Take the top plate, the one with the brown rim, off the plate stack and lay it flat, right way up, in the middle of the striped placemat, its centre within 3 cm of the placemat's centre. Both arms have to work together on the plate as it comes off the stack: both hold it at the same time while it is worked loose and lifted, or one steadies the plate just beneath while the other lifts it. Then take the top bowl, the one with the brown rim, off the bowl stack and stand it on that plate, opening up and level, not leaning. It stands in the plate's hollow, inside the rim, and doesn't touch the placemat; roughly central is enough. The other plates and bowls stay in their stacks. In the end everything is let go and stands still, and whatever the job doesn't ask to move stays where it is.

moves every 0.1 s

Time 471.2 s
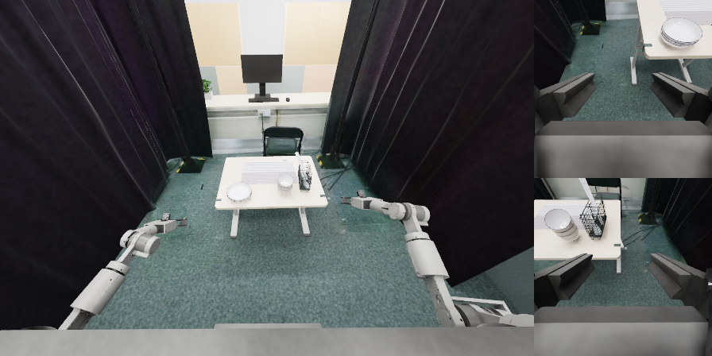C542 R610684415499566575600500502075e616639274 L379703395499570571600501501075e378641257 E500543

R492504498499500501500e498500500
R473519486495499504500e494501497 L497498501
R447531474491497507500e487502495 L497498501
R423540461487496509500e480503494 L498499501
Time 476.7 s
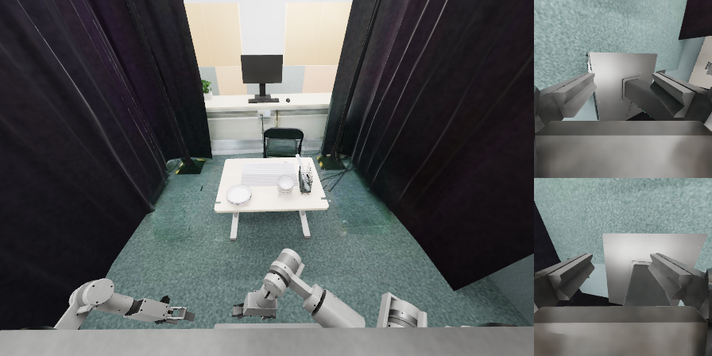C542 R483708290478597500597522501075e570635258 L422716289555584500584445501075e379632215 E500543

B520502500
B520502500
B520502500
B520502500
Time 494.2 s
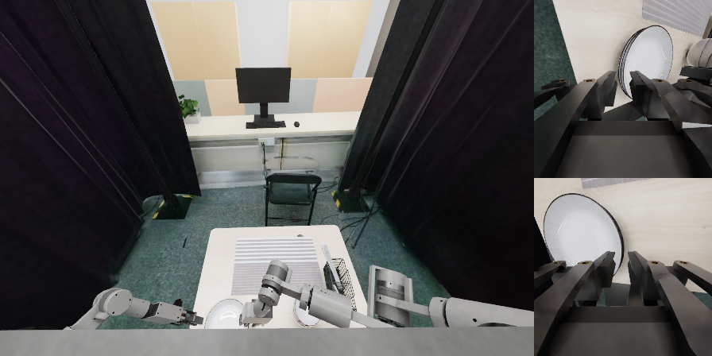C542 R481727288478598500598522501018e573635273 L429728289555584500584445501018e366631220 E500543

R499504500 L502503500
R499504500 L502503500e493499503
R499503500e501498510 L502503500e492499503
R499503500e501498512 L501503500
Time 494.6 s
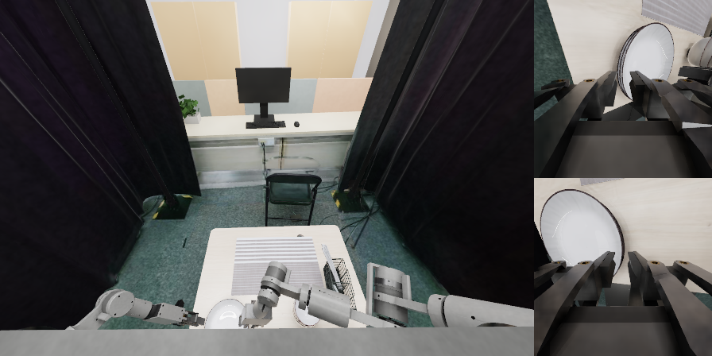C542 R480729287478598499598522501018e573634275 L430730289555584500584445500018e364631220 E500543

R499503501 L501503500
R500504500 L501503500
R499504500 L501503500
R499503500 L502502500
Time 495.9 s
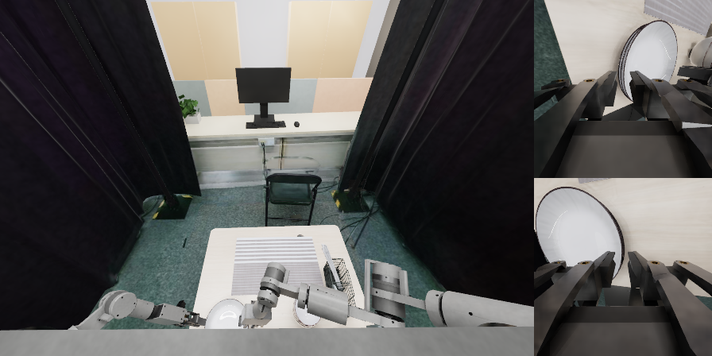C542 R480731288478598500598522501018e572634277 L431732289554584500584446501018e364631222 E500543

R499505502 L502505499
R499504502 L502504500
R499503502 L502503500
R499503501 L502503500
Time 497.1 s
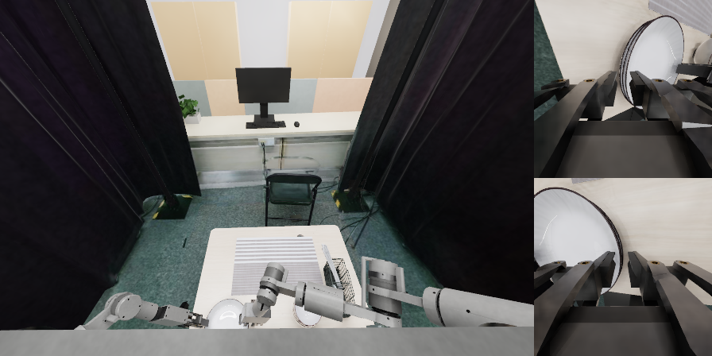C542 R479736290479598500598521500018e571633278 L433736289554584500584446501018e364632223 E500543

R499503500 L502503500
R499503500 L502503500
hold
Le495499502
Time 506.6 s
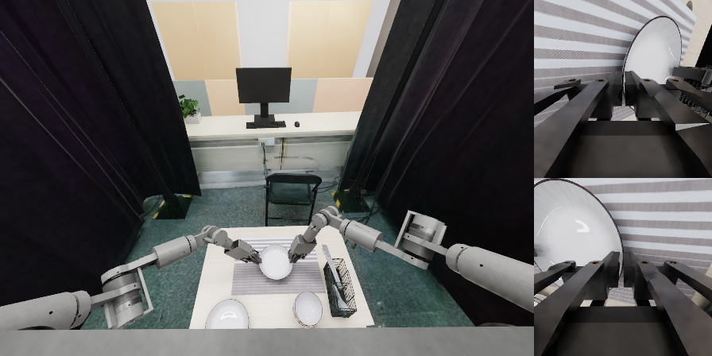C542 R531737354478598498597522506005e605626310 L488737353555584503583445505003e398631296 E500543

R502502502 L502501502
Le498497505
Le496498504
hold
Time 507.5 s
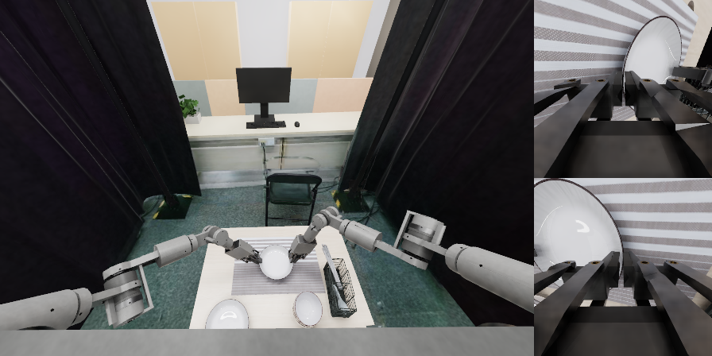C542 R531738354478598498597522506005e604626310 L489738354555584503584445505003e398630298 E500543

R500503500 L500503500
R500503500 L500503499
R500503501 L500503499
R500503501 L500504500
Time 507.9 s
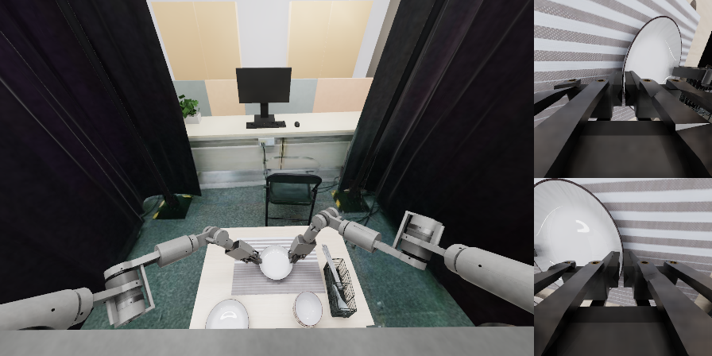C542 R531740354478598498597522506005e603626310 L489739354555584503584445505003e399630298 E500543

R500503500 L500503500
R500503500 L500503500e498497505
R500504501 L500503500e499497505
R500500500 L500500500
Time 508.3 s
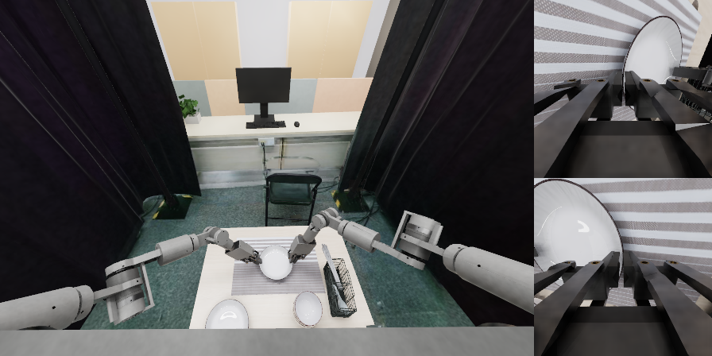C542 R531740355478598498597522506005e602626310 L488740354555584503584445505003e399629299 E500543

R500500500 L500500500
hold
R500499500 L500499500
hold
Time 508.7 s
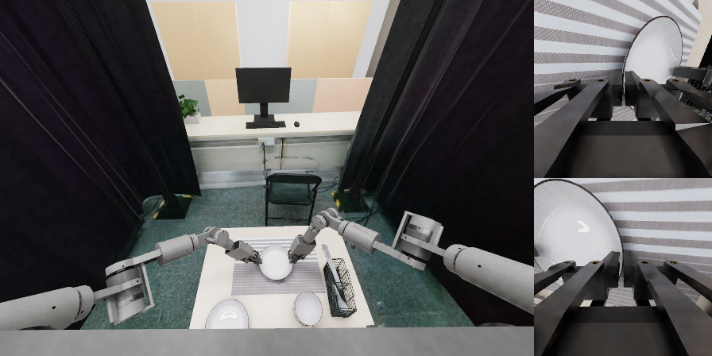C542 R531740355478598499597522506005e603626310 L488740354554584503584445505003e399629299 E500543

hold
hold
R500499500500500500514 L500500500500500500517
R500499500500500500514 L500500500500500500517
R500500500500499500512 L500500500500500500514
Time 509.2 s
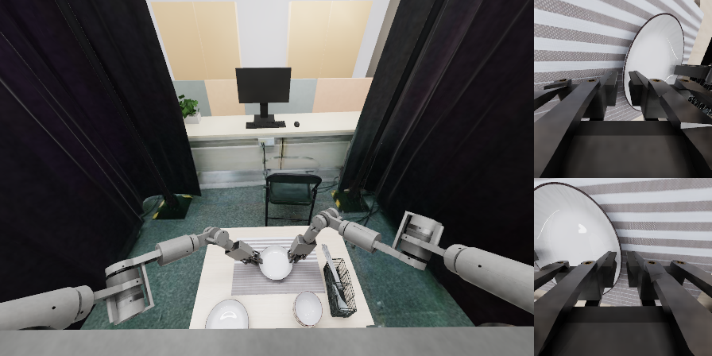C542 R532740355478598499598522505015e603626310 L488740353554584503584446504016e399629299 E500543

hold
hold
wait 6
R503488499 L494490499
R505477498 L487479498
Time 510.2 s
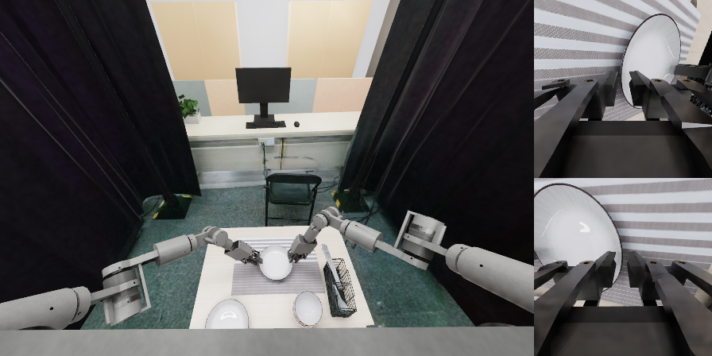C542 R532737355478598499597522506016e606626310 L487737353555584503584445505017e395630298 E500543

R507473488502500499500 L483475494
R508473479503501498500 L479476491
R510474470504501498507 L479475488
R510472464506500498507 L479473486
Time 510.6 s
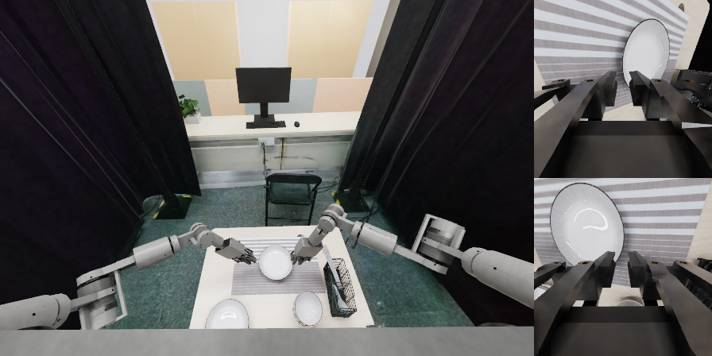C542 R535724345480598505598520505020e618627307 L479726348554584502584445504017e381632294 E500543

R510472462506500497508 L478473484
R509473462505501497505 L477473485
R509472462505500498506 L478473485
R509472463505500498505 L478473485
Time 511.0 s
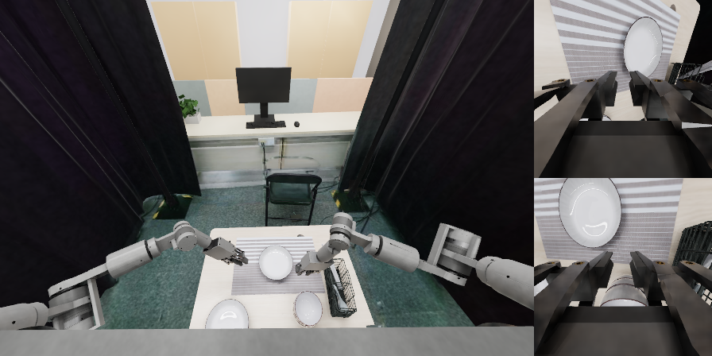C542 R539712328483598513599516505026e626630300 L470713342554584502584445504017e368632288 E500543

R508472461505501497507e504509480 L478473484
R508472462506501497505e499510480 L478473485e479499484
R508472462505501498507 L479472485e480499484
R508472462505500498505 L479472484
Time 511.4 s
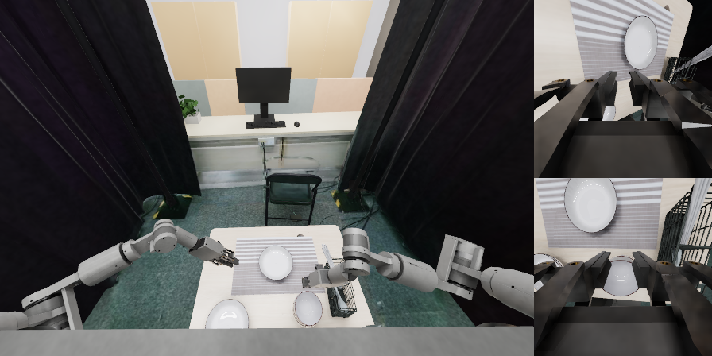C542 R543699312488597521599512504032e626633294 L462700335554584502584445504017e359631283 E500543

R504484479503500499500 L488485491
R500497495 L496498498
hold
hold
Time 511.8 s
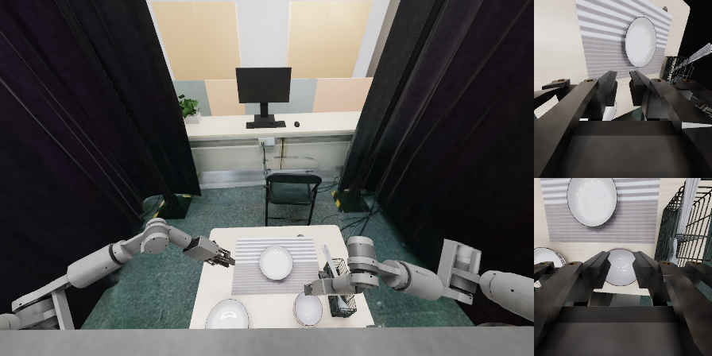C542 R543697307488597522599511505033e626634290 L459698334554584503584446504017e356630281 E500543

hold
R503506498e506502493
R510520491501501503500e523504473
R519533483502502506500e542504453
R528537476503501505500e550499443
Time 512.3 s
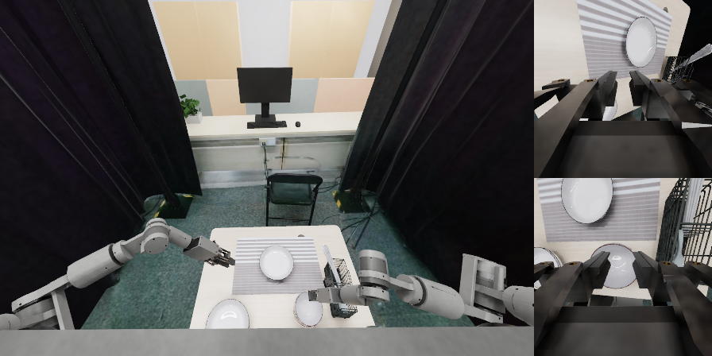C542 R549706304483595525599517503033e636635279 L459698334554584503584446504017e356630281 E500543

R530532474503500503500e545494446
R521519481502499502500e529493464
R509507491e512496485
R502501498
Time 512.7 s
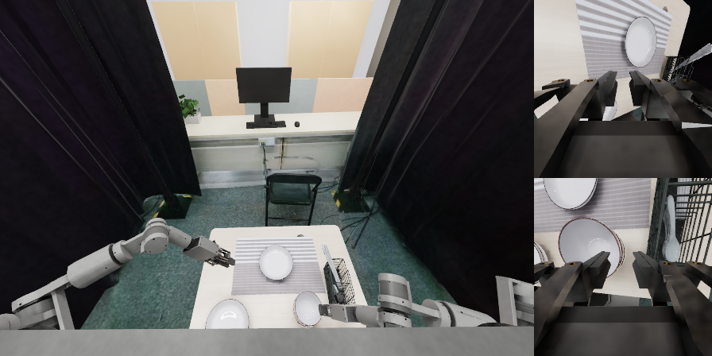C542 R556714297481594527598519504033e648633265 L459698334554584503584446504017e356630281 E500543

hold
hold
hold
R499504501
R498507502
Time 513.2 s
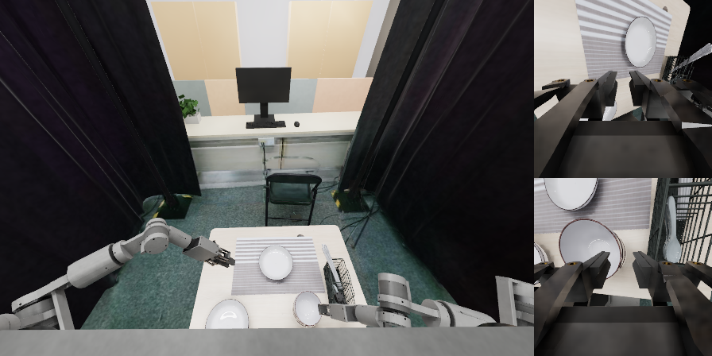C542 R556714298480594527598519504033e648633265 L459698334554584503584446504017e356630281 E500543

R497507502
R497506502
R498506502
R498505502e498502493
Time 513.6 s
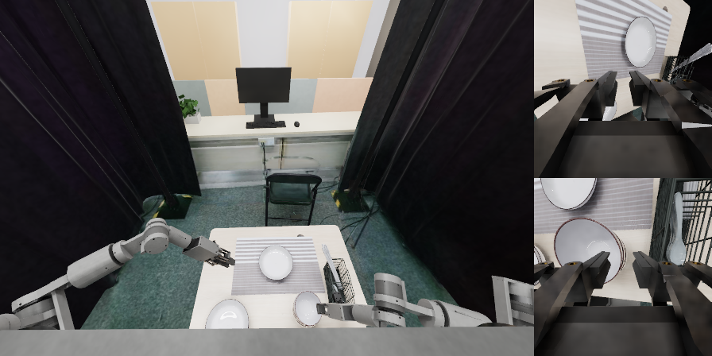C542 R554717299480594527598519504033e647634265 L459698334554584503584446504017e356630281 E500543

R498504501e498502492
R499504500
R499504501
R499503501
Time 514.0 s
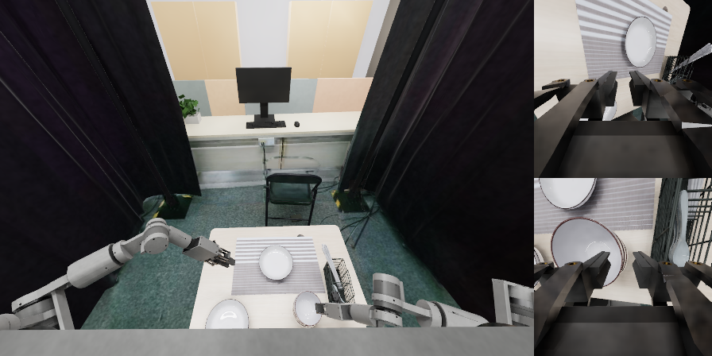C542 R554718299480594527598519504033e646634264 L459698334554584503584446504017e356630281 E500543

R499503501
R499504501
R499504501
R499503501
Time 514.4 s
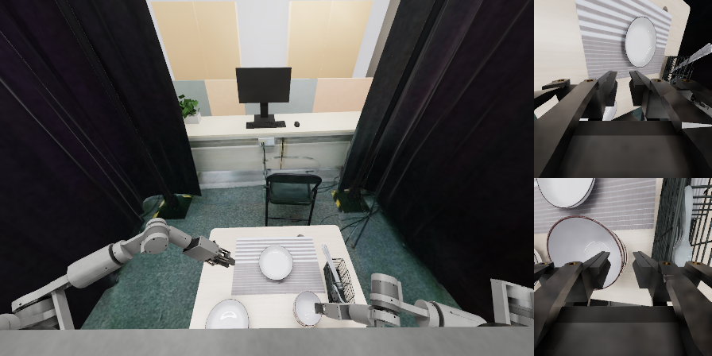C542 R554720300480594527598519504033e645635264 L459698334554584503584446504017e356630281 E500543

R499503501
R499504501
R500504501e499501494
R499504501e499501493
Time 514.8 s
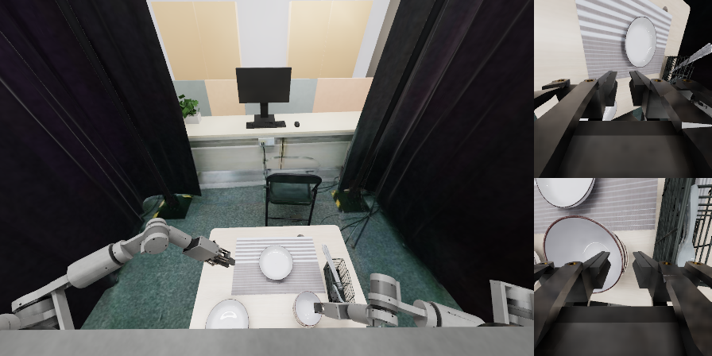C542 R553722300480594527598519505033e645635263 L459698334554584503584446504017e356630281 E500543

R499503500
R500501500501500500466
R500500500501500500466
R500500500500500500479
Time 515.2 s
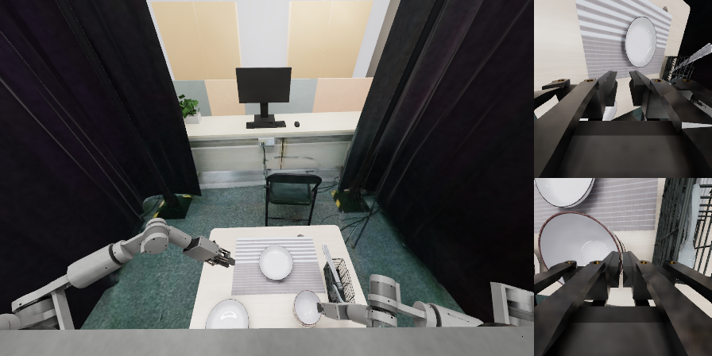C542 R553722301481594528598519505003e644635262 L459698334554584503584446504017e356630281 E500543

hold
hold
hold
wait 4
R500488499496500499497
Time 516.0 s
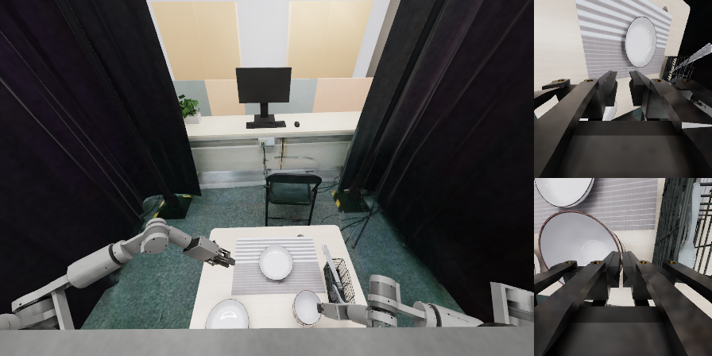C542 R554721300481595527598518504003e644635263 L459698334554584503584446504017e356630281 E500543

R500476499493500497497
R500471501492500496497
R499469501491500497497
R495469508491500497497
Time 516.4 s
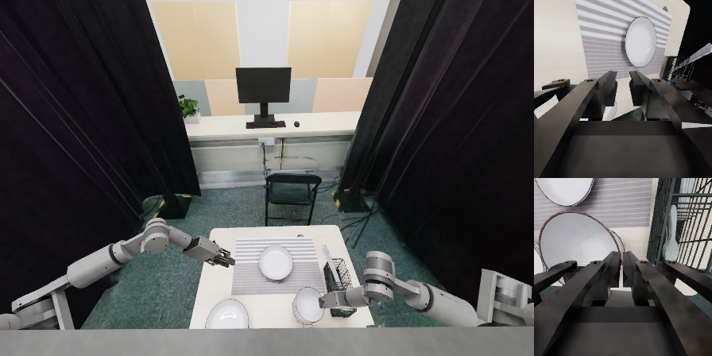C542 R554709300486598514599513502003e637636273 L459698334554584503584446504017e356630281 E500543

R492469514491500496497
R486467525491500496497
R481467531490500496497
R487480520494500498497
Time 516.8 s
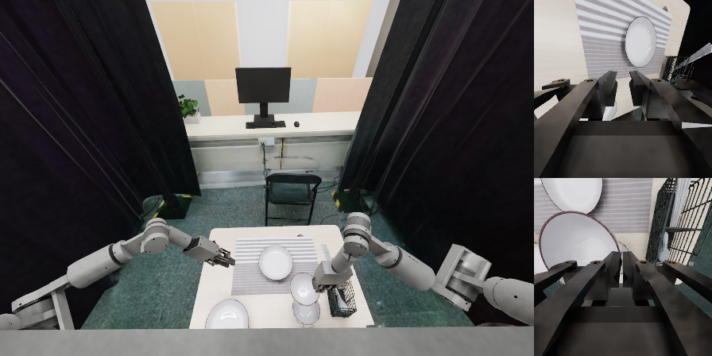C542 R548696310492600501600508501003e623635289 L459698334554584503584446504017e356630282 E500543

R495494506
hold
hold
hold
R498502502e498500501
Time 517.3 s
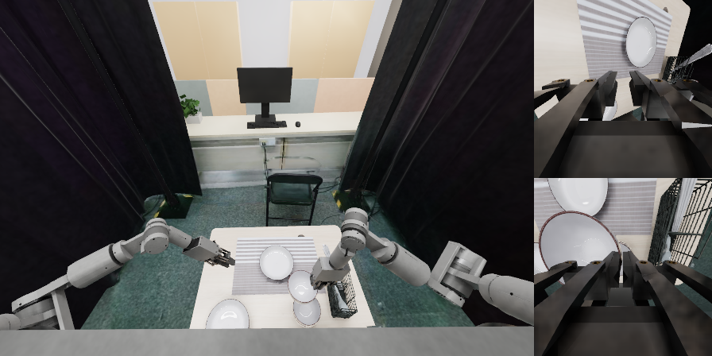C542 R547696311492600500600508501003e620635291 L459698334554584503584446504017e356630281 E500543

R492506508e494500503
R485511515499500501497e489499506
R478516523e485498510
R474521529500501502497e481497513
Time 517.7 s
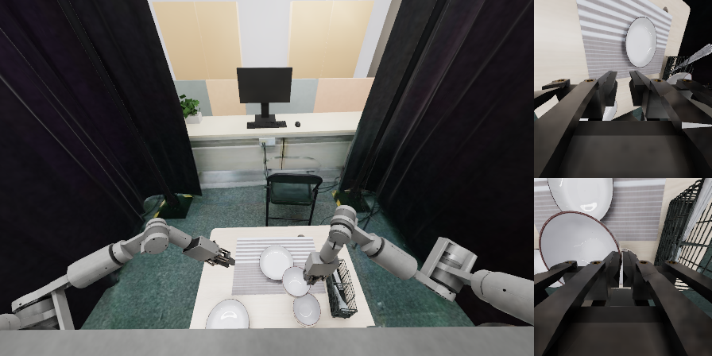C542 R540702319491600499600509500003e615634294 L459698334554584503584446504017e356630281 E500543

R472524534e479495514
R473526536e476494515
R475527538500500501497e475493515
R478526538501500501497e476493514
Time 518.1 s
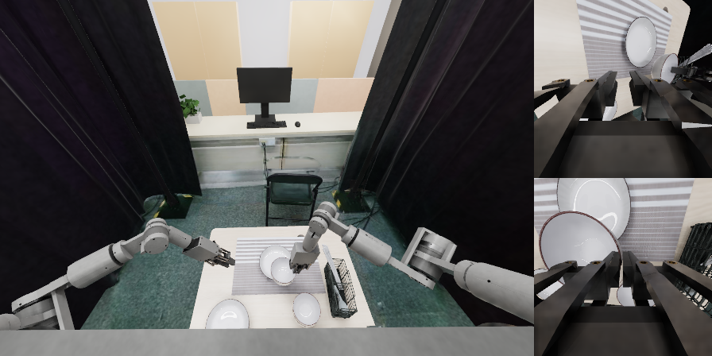C542 R530714334490599499599510500003e605631300 L459698334554584503584446504017e356630281 E500543

R483526536502500500497e477492513
R487524535503500500497e478492512
R491521530503500499497e480492510
R494517525e483493509
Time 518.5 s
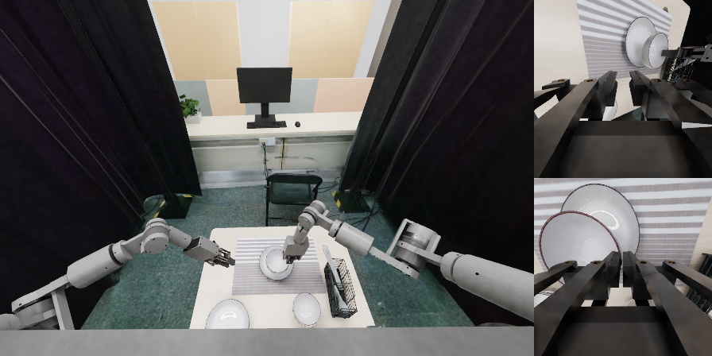C542 R525724348491600503600509501003e596628305 L459698334554584503584446504017e356630281 E500543

R497512518501500499497e487494506
R499507510e493497503
R499502504e498499501
hold
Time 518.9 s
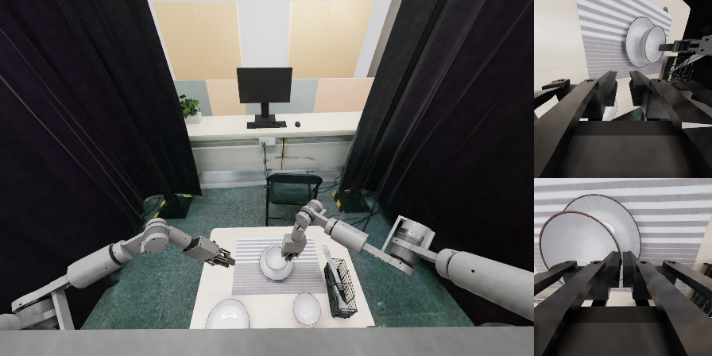C542 R524726352491600504600509501003e593627307 L459698334554584503584446504017e356630281 E500543

hold
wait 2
R499502500
R500503500
R500504500
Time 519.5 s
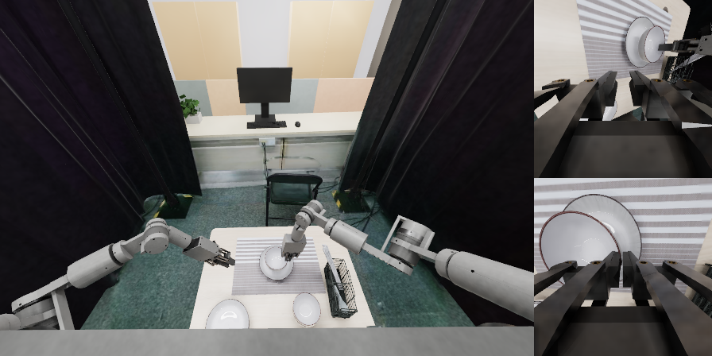C542 R524727352491600504600509501003e593627307 L459698334554584503584446504017e356630281 E500543

R500504500
R500504499
R500503500
R500503500
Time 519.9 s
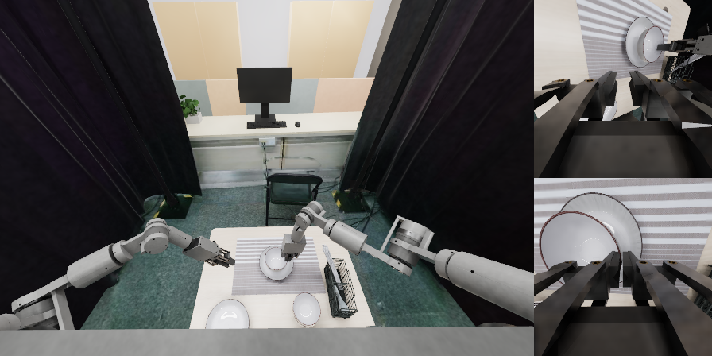C542 R524729352491600504600509501003e592627306 L459698334554584503584446504017e356630281 E500543

R500504500
R500504499
R500504500
R500504500
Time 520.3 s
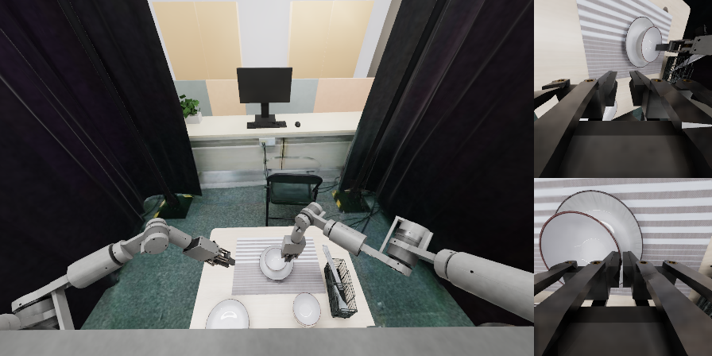C542 R524730352491600504600509501003e592627306 L459698334554584503584446504017e356630281 E500543

R500503500
R500503500
R500504500
R500504499
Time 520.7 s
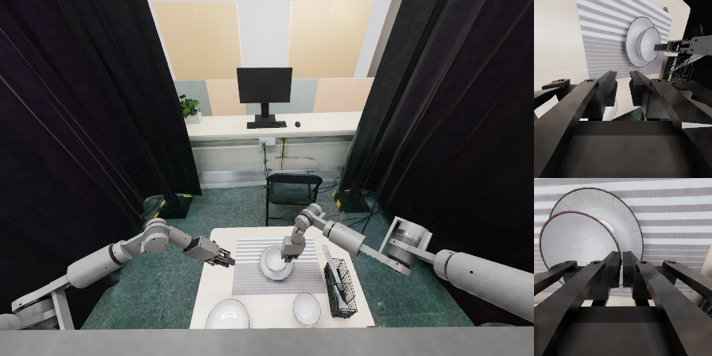C542 R524732352491600504600509501003e591627306 L459698334554584503584446504017e356630281 E500543

R500504499
R500504500
R500503500
R500500500
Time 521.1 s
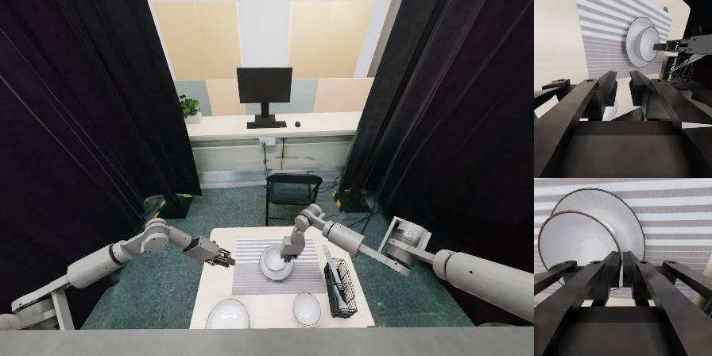C542 R523733353491599504600509501003e590627306 L459698334554584503584446504017e356630281 E500543

R500500500
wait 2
R500500500500500500522
R500500500500500500522
R501500500500500500518
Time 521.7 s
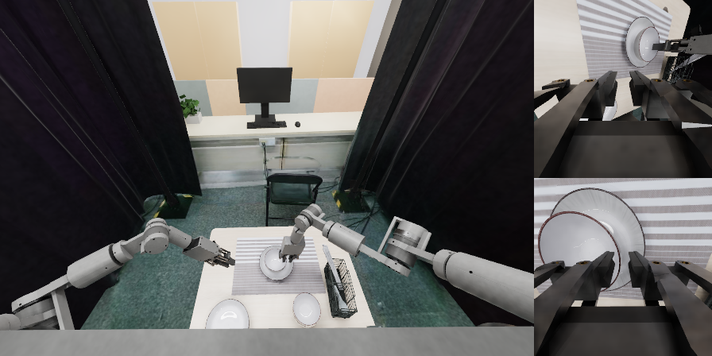C542 R523733353491599504600509501022e590627306 L459698334554584503584446504017e356630281 E500543

hold
hold
hold
hold
R501490500500500500489
